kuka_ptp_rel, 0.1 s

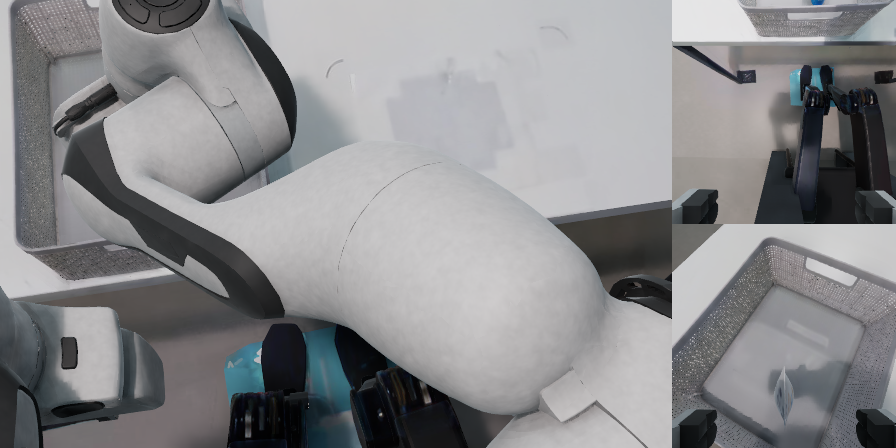R joints 36 36 -5 -87 3 143 44, 654 162 233, 30 17 -94, 52 -85 1, 78. L joints -1 -37 1 -158 -1 120 44, 334 247 298, 0 -2 -100, 2 -100 2, 78. Camera 150 44 1000, 41 -5 -91, -12 -99 0

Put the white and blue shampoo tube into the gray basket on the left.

R: PTP_REL {A1 0.02, A2 0.05, A3 0.00, A4 0.05, A5 -0.01, A6 -0.01, A7 0.04}
